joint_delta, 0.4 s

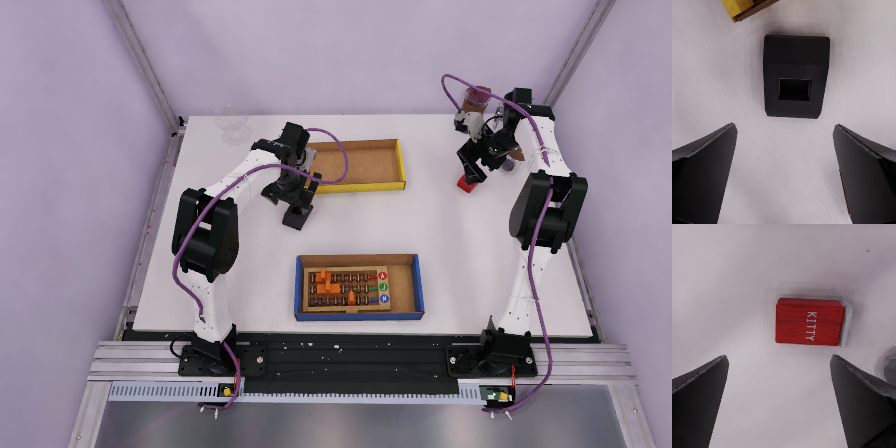R joints -8 127 117 -64 -23 -54, 477 -328 95, 28 38 -88, 76 -64 -4, 80. L joints -22 113 91 -51 -4 0, 386 167 72, 30 -7 -95, -35 -93 -4, 78. Camera -179 25 966, 49 2 -87, 1 -100 -2

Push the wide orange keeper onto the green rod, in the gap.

R497577614444535497501 L502497519505527509501
